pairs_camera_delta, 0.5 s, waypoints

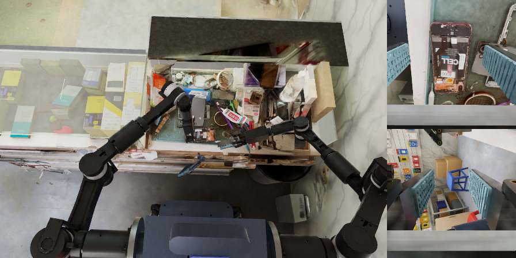R 126 73 1207, -93 29 22, 30 25 92, 41. L -16 13 1312, 5 32 95, -7 -94 32, 80. Camera 1330, 1 -32 -95

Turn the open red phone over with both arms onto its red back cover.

R: rotation rx=+0.1 ry=-0.1 rz=+0.0 grip=+1 | L: position x=+2 y=+18 z=+69 rotation rx=+0.0 ry=+0.1 rz=+0.3 grip=+1
